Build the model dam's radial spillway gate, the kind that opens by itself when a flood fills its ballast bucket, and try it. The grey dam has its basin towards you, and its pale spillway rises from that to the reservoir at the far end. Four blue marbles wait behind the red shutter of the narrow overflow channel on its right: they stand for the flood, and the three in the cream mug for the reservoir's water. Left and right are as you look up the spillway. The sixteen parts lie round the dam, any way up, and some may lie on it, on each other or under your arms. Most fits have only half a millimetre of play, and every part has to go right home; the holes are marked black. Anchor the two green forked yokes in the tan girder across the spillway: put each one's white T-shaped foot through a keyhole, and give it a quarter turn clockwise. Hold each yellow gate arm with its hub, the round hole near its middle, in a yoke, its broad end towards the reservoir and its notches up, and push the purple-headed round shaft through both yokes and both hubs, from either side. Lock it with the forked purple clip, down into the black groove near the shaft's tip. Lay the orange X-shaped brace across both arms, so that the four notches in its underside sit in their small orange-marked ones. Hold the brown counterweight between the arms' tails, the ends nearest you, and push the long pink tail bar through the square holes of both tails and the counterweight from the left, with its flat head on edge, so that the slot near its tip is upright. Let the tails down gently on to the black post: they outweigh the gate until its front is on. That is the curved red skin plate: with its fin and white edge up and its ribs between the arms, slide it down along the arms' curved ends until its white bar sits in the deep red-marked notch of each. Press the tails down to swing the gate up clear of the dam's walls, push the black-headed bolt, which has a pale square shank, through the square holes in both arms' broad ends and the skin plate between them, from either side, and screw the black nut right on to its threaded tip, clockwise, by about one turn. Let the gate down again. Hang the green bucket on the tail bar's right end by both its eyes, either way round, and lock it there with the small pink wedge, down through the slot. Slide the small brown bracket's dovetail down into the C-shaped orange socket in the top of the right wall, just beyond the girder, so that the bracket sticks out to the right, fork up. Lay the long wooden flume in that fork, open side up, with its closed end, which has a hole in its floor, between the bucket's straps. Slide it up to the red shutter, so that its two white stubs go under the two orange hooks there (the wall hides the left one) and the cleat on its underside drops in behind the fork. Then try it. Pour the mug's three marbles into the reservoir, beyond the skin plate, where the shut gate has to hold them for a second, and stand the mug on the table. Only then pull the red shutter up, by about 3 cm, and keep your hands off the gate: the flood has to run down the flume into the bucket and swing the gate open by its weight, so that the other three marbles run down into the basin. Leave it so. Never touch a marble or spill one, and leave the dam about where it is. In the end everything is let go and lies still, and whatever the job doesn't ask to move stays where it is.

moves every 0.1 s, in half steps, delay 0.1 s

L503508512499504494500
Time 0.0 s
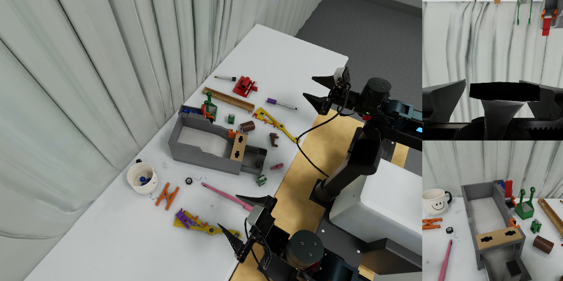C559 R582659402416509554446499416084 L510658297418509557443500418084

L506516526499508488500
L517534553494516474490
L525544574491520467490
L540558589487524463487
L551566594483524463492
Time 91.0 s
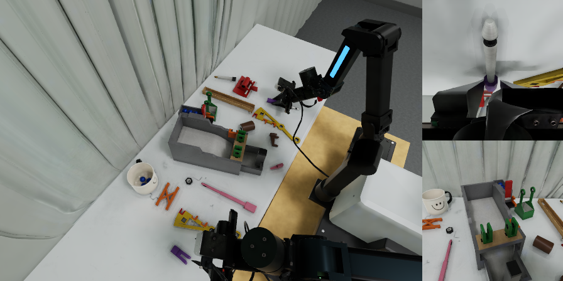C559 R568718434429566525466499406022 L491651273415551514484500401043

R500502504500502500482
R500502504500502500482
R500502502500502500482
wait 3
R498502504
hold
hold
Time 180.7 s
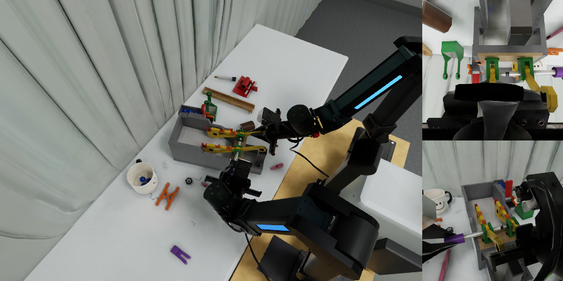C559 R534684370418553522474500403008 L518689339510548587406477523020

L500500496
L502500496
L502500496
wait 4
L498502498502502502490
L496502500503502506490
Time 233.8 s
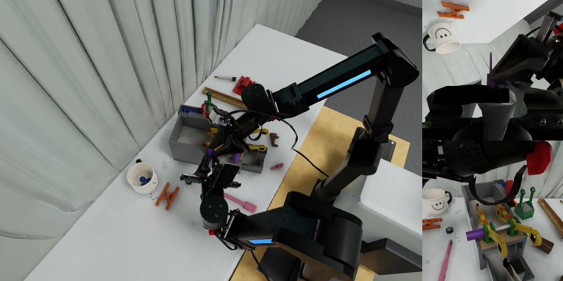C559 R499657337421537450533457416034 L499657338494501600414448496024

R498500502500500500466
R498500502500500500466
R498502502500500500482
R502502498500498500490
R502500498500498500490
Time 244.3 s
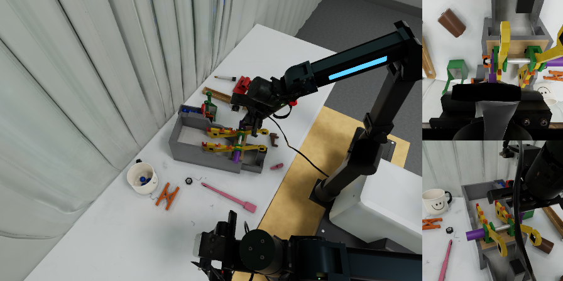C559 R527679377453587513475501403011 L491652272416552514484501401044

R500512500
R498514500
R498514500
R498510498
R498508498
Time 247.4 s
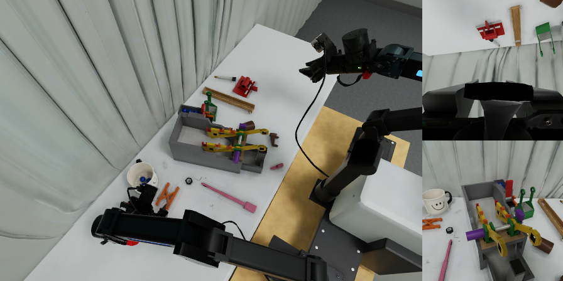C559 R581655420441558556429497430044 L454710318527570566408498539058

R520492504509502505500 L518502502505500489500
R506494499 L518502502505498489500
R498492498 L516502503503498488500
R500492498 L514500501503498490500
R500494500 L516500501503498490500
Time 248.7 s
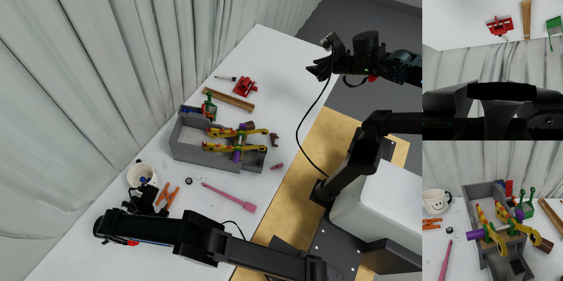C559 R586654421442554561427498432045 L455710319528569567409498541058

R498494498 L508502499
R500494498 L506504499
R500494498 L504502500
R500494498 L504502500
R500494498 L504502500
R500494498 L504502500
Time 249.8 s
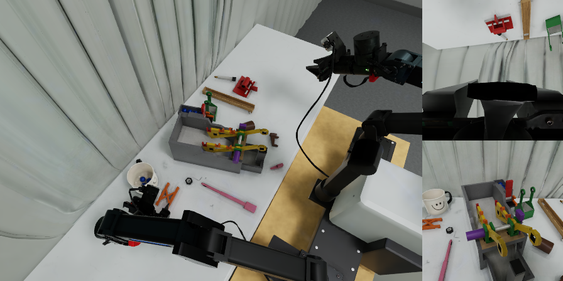C559 R586654421441553561427498431045 L456710319530567568408500540058

hold
L505506506
L505512512
L506520522
L507520528
L507518528
L502508518
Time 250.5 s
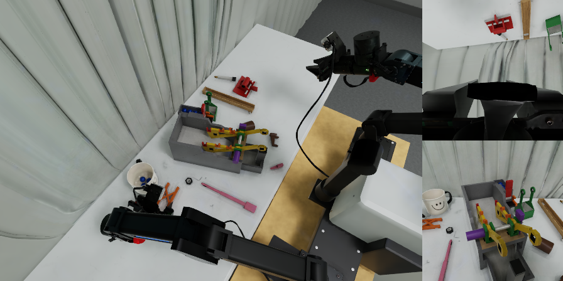C559 R586654421441553561427498431045 L458715322531567567408502540058

L499504514
L497502512
L499504514
L501506516
L501504512
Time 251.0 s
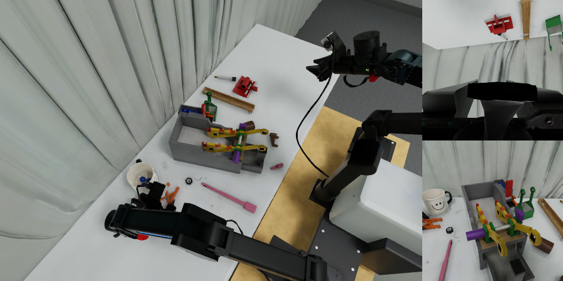C559 R586654421441554561427498431045 L459718325530567568408502539058

L499502510
L499502512
L497500510
L497498506
L498498504500502502460
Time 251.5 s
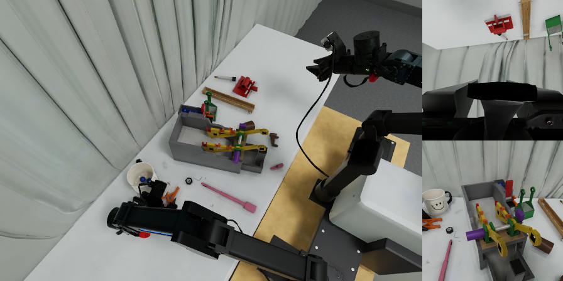C559 R586654421441554561427498431045 L460719326530567568408502539058

L498498504500502502460
L498496504500502502460
L498498502500502502460
L498500502500502502460
hold
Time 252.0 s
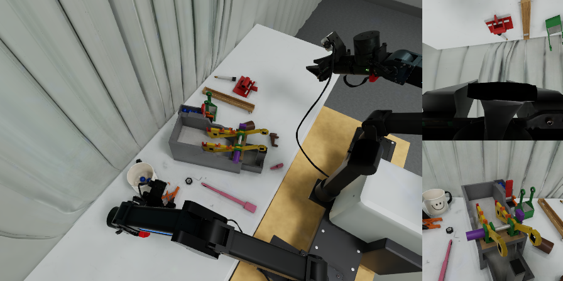C559 R586654421441554561427498431045 L460719326530567568408502539048

hold
hold
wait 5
L500492500
L500484500
L502460504
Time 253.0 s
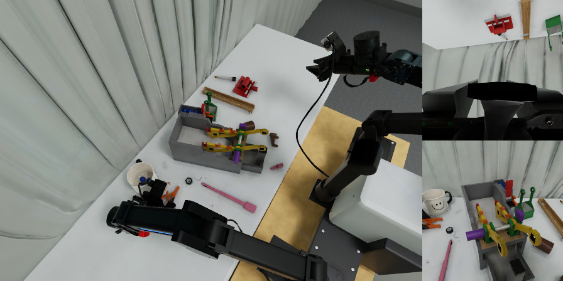C559 R586654421441554561427498431045 L460719327530567567408501540048

L503436510
L511408531498498500490
L522400548496496498490
L538390567494494497490
L549386576494492497490
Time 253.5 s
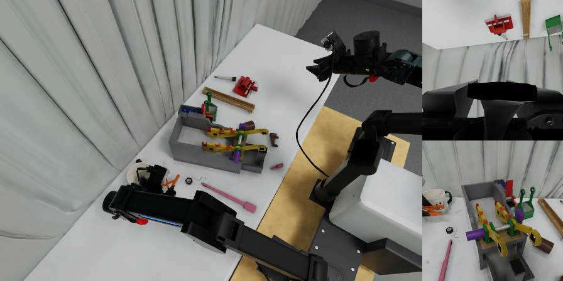C559 R586654421441554561427498431045 L463701334530568567408501540048

L557384575494490497490
L561386571496488496490
L569408570498488496490
L577428571500486496490
L589468572502484496490
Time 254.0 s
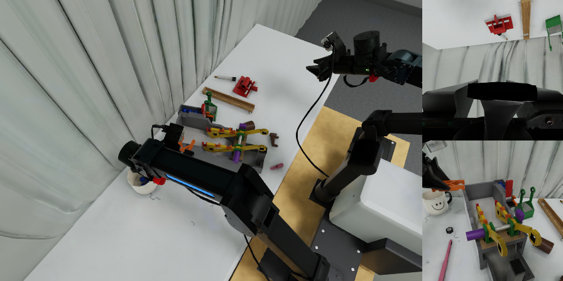C559 R586654421441554561427498431045 L479676352529569566407505535048

L599496577504484496490
L603516569507484493490
L602520557511484493490
L574518539512486497490
L547518528512488499490
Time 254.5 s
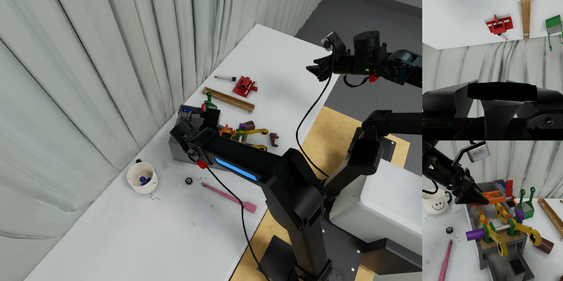C559 R586654421441554561427498431045 L505679366529567568405512529048

L514514517508490501490
L497506510506494503490
L489496507505496506490
L492496503
L492496503
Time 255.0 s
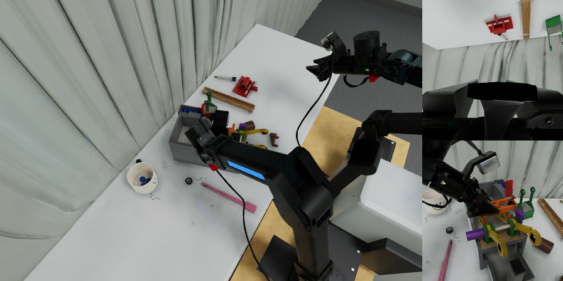C559 R586654421441554561427498431045 L512683369527564572404512525048

L492496503
L492496503
L492496503
L492496503
L494496503
L494496503
L494496503
L494494503
L496494502
L496494502
L494496503
L494494501
L494494503
L496494502
L496494502
L494496503
L494494501
L494494503
L496496502
L496494502
L494494503
L494496503
L494500501498498502490
L494506501496498502490
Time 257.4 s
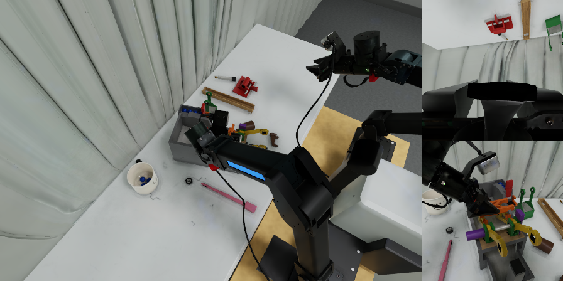C559 R586654421441553561427498431045 L512683369526564572404512525048

L494506501
L494500501
L494496503
L494494503
L494494503
L494494503
L494494503
L494494505
L496496504
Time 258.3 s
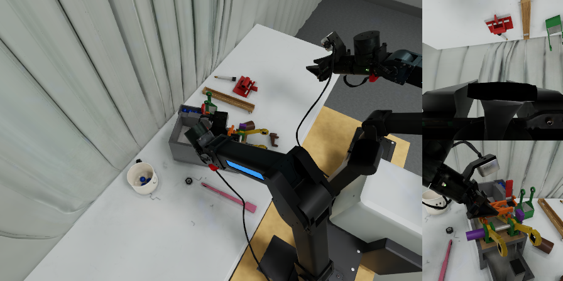C559 R586654421441553561427498431045 L511684368526566571404512523048

L496496502
L496498502
L496498502
L498498502
L498498502
L496498502
L496498500
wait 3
L498498502
L496496504
L498496504
L498498502
hold
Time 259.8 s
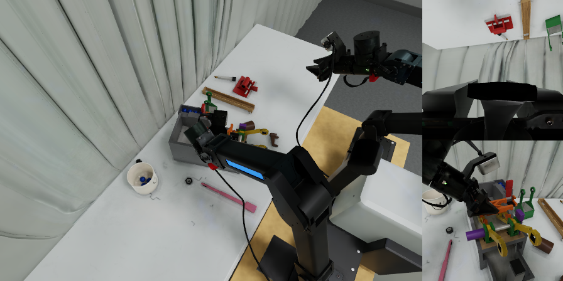C559 R586654421441553561427498431045 L511684369525565572403511523048

hold
L500506500
L500510500
L500514500
L502518498
L502518498
L502518498
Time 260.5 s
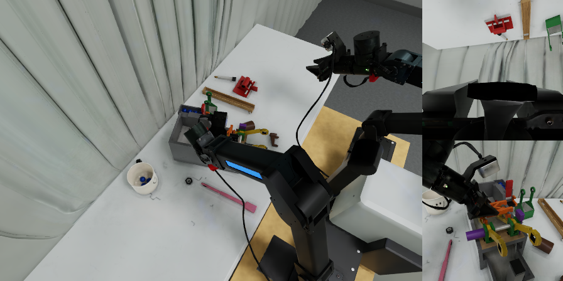C559 R586654421441553561427498431045 L510686369525565572403511523048

L502518498
L502518498
L502516500
L504516500
L504512498
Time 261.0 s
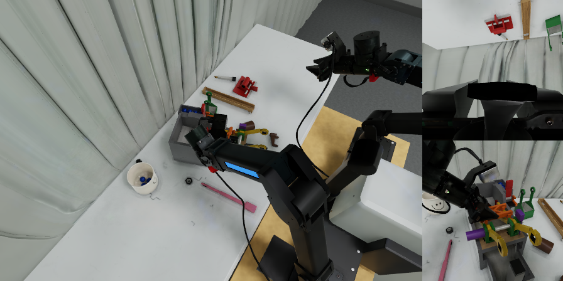C559 R586654421441553561427498431045 L510688369525565572403511523048

L504512496
L504512496
L504512496
L504512496
L504514496
L504512496
L504512496
L502506496
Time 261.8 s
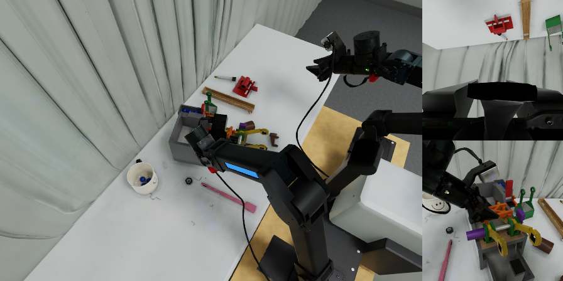C559 R586654421441553561427498431045 L510688369525564573403510524048

L502500496
L502502496
L502502496
L502502496
L502502498
L502502498
L502502498
L504502498
L502502498
L502502498
L502502498
L502502498
L502502498
L502502498
L502502498
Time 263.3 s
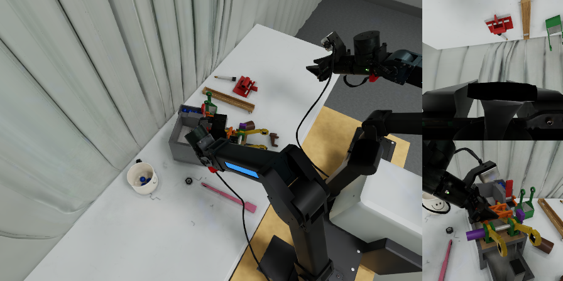C559 R586654421441553561427498431045 L510688369525565572403510523048

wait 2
L502496498
L500490498
L500492498
L498492500
L498492502
L498492502
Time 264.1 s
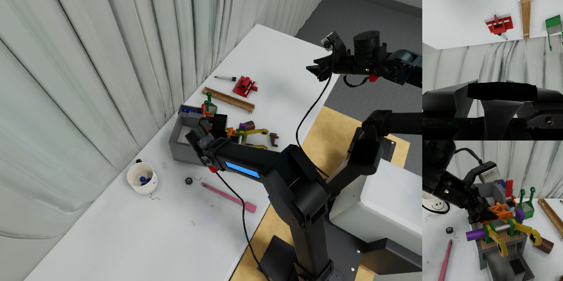C559 R586654421441553561427498431045 L511688369525566571403512523048

L498492502
L498492502
L498492502
L496492502
L496492502
L498492502
L498492504
L496492504
L496492504
L496492502
L496492502
L498492504
L498492504
L496492504
L496492502
L496492502
L498492504
L498492504
L496492502
L496492504
L496492504
L498494502
L498496502
L498500500
L498504500
L498506500
L500508500
L500510498
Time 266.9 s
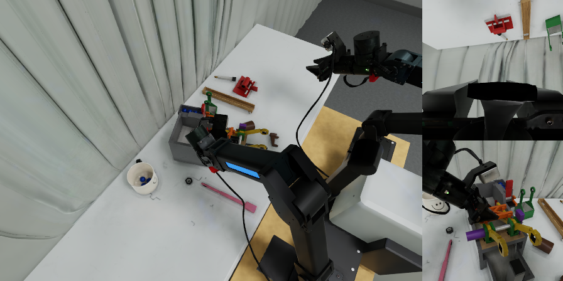C559 R586654421441553561427498431045 L511688369525565572403511523048

L498512498
L498512496
L500512496
L498512496
L500500500500500500490
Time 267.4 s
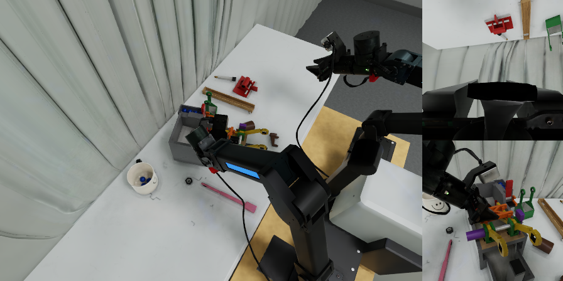C559 R586654421441553561427498431045 L511688369525564572403511524048

hold
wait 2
L500502500500500500514
L500502500500500500510
L500502500500500500507
hold
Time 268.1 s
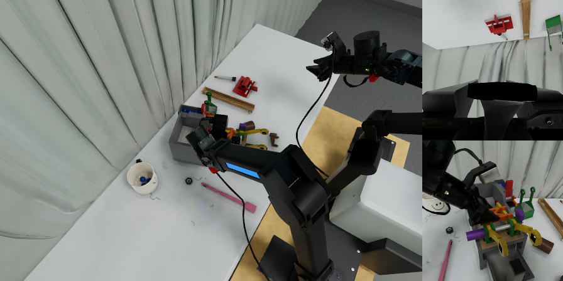C559 R586654421441553561427498431045 L511688369525565572403511523057

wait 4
L500498498
hold
L495490486
L492478479
L495466464494494497500
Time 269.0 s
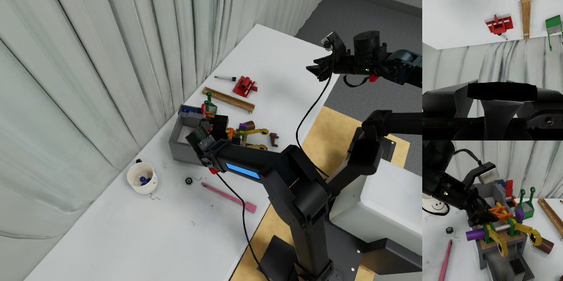C559 R586654421441553561427498431045 L511688368525565572403512523057

L500458458489490491500
L518462452474478480500
L531472449461466473500
L543474442453454470492
L548474435449448471492
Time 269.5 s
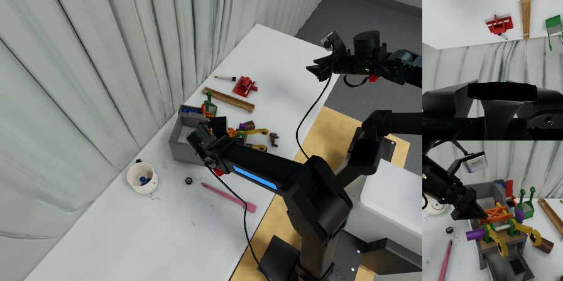C559 R586654421441553561427498431045 L514681357523575562404526504055

L548488427447444475493
L547502421448444477500
L541536418448442483500
L535566419449440489500
L530590415449440497500
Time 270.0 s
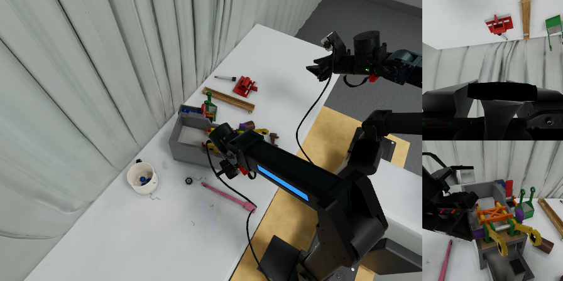C559 R586654421441553561427498431045 L526684339517593534419532452047

L526596413454440504500
L520586414461444510500
L517574418465448515500
L508548439475460514500
L502528460485472511500
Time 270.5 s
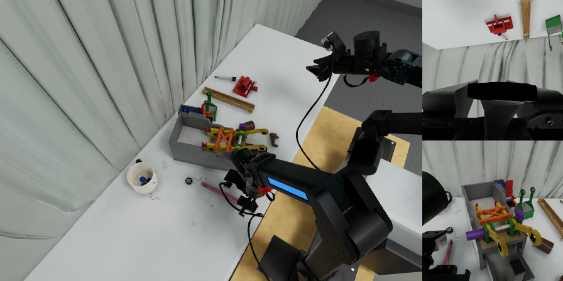C559 R586654421441553561427498431045 L535705317507600503446506416047

L495510484495484509500
L493502495499494506500
L494498501
L496498500
L496496498
